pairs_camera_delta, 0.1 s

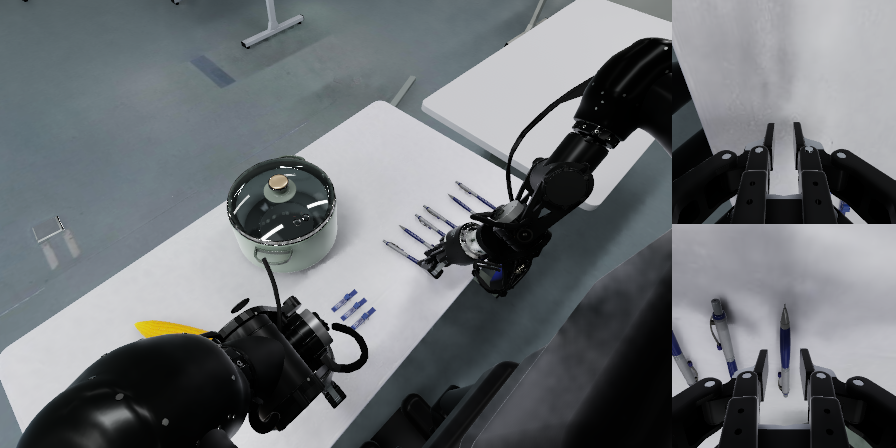R 204 80 778, -32 30 90, -63 65 -44, 29. L -31 279 635, 6 52 85, -65 -63 42, 19. Camera 725, 0 -56 -83

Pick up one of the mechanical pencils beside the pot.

R: position x=+1 y=+10 z=+11 rotation rx=-0.1 ry=+0.1 rz=-0.1 grip=+1 | L: position x=+0 y=+0 z=+0 grip=-1
